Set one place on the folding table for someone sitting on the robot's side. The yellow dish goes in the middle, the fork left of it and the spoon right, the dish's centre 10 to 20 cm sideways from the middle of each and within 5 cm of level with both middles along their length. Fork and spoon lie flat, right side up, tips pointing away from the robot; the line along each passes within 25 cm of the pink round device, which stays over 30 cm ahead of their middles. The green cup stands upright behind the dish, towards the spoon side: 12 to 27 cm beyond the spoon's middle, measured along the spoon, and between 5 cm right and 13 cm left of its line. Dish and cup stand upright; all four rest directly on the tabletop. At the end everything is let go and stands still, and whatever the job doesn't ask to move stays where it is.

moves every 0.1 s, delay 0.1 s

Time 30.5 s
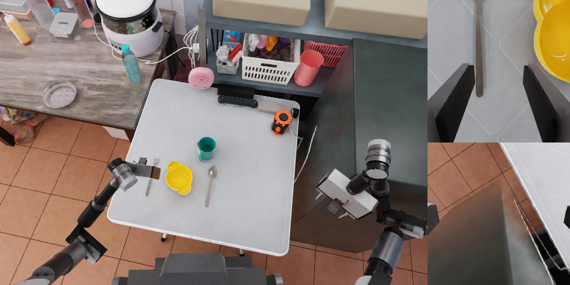C564 R597751310495600496426499567082e644751303 L434796353514596525598489485030e378784287

hold
hold
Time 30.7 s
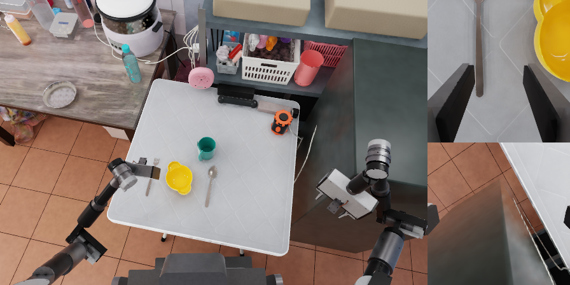C564 R597751310495600496426499567082e644751303 L434796353514596525598489485030e378784287

hold
hold
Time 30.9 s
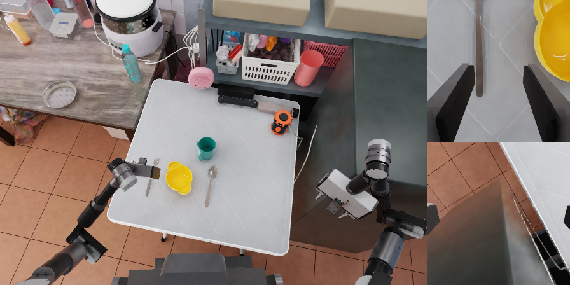C564 R597751310495600496426499567082e644751303 L434796353514596525598489485030e378784287

hold
hold
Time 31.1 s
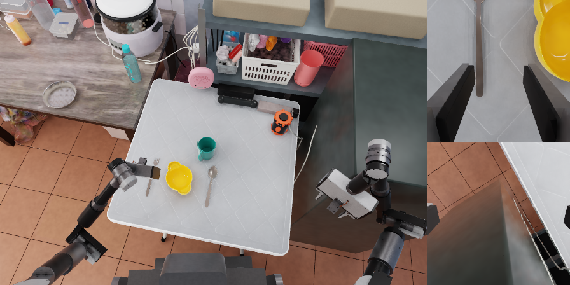C564 R597751310495600496426499567082e644751303 L434796353514596525598490485030e378784287

hold
hold
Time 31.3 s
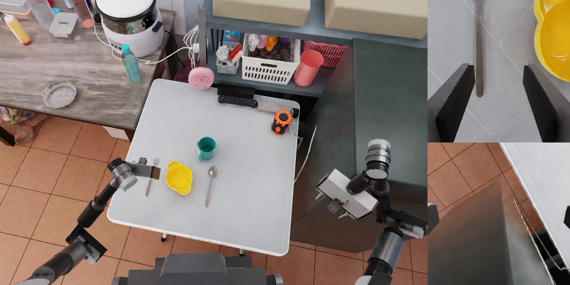C564 R597751310495600496426499567082e644751303 L434796353514596525598490485030e378784287

hold
hold
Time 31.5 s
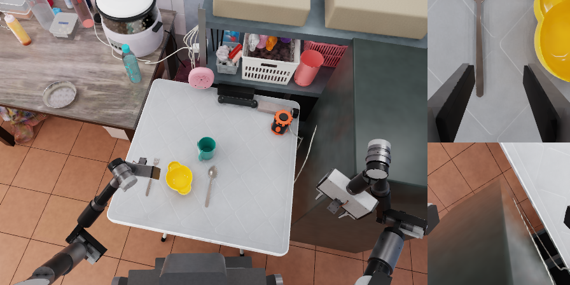C564 R597751310495600496426499567082e644751303 L434796353514596525598490485030e378784287

hold
hold
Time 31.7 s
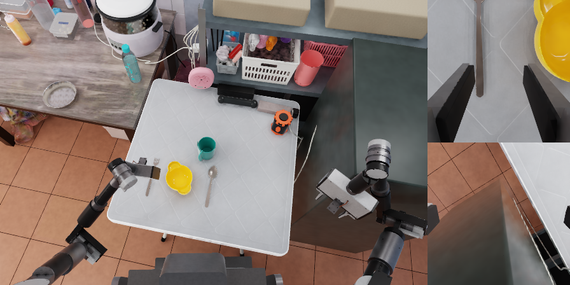C564 R597751310495600496426499567082e644751303 L434796353514596525598490485030e378784287

done
